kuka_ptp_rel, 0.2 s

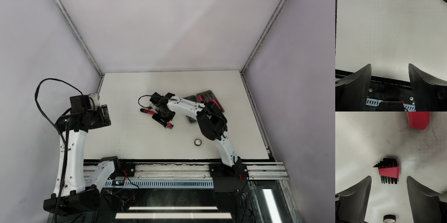R joints 50 128 102 -55 -2 -7, 281 27 30, 9 15 -98, 84 -54 0, 58. L joints 11 53 62 -66 -2 -1, 196 345 208, 55 12 -82, 21 -98 0, 60. Camera -120 2 851, 51 2 -86, 0 -100 -3

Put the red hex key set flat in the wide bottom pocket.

R: PTP_REL {A1 -0.05, A2 -0.15, A3 -0.07, A4 0.02, A5 -0.01, A6 -0.07}
L: GRIP(59.9)
